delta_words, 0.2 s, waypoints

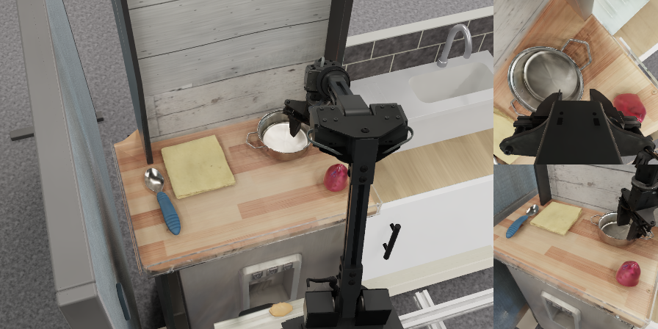R 104 839 681, -8 99 6, 88 10 -47, 32. Camera 897, 0 81 59, 100 0 0

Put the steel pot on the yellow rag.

R right 2 down 1 cw 1 tipleft 1 close 1
